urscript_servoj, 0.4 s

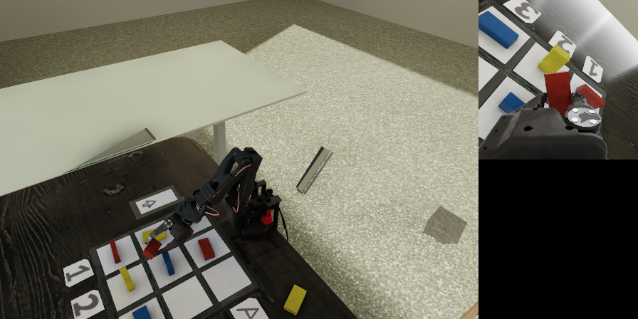R joints -1 -23 65 -7 -45, 244 0 71, 82 3 -58, 40 -75 53, 28. Camera 278 481 703, -36 -68 -64, -88 47 0
servoj([-0.0172, -0.3965, 1.1381, -0.1297, -0.7872])
rq_move(193)

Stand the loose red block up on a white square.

servoj([-0.2747, -0.3132, 1.3047, -0.5698, -0.7852])
rq_move(255)
